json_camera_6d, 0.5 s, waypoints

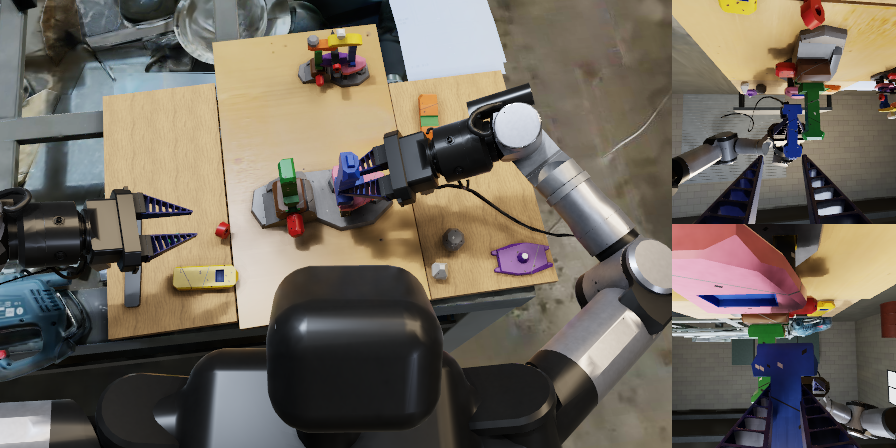R 13 -63 1001, -89 26 36, 14 94 -33, 22. L -224 1 929, 84 -5 54, -26 -91 32, 36. Camera 1063, 1 -33 -94
{"right": {"position": [0.013, -0.063, 1.001], "rotation": [0.425, 0.240, 0.873, 0.140, 0.935, -0.325], "gripper": 0.022}, "left": {"position": [-0.224, 0.001, 0.929], "rotation": [-0.481, 0.406, 0.777, -0.258, -0.913, 0.317], "gripper": 0.036}}

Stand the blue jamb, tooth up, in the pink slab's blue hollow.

{"right": {"position": [0.035, -0.086, 1.033], "rotation": [0.476, 0.214, 0.853, 0.174, 0.928, -0.330], "gripper": 0.012}, "left": {"position": [-0.241, 0.000, 0.935], "rotation": [-0.454, 0.423, 0.784, -0.291, -0.902, 0.318], "gripper": 0.037}}
